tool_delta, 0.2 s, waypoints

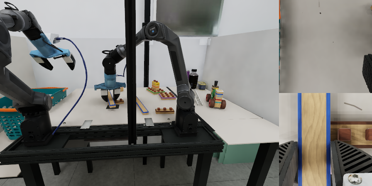R -169 277 747, -13 91 39, 95 0 32, 31. L -389 87 684, 3 74 67, 100 -3 -2, 95. Camera 318, 0 31 95, 100 0 0

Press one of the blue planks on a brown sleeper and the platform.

R506504491500500501469 L500500500500500500501
